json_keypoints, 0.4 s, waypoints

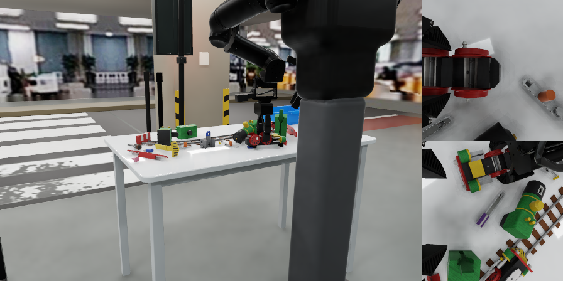R 337 -156 169, 32 30 -90, 79 -61 8, 83. L 332 8 39, 0 1 -100, 96 -30 -1, 54. Camera -729 828 344, 86 -46 -23, -47 -88 0
{"right": {"points": [298.7, -192.1, 276.5, 296.0, -124.9, 164.5, 377.7, -187.3, 172.6]}, "left": {"points": [332.1, 6.9, 159.3, 367.3, -2.7, 39.2, 296.4, 19.2, 39.6]}}

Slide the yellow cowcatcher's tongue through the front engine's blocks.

{"right": {"points": [298.8, -192.2, 276.5, 296.1, -124.9, 164.6, 377.6, -187.3, 172.5]}, "left": {"points": [331.8, 7.5, 217.9, 372.0, -3.6, 97.7, 291.0, 21.0, 98.1]}}
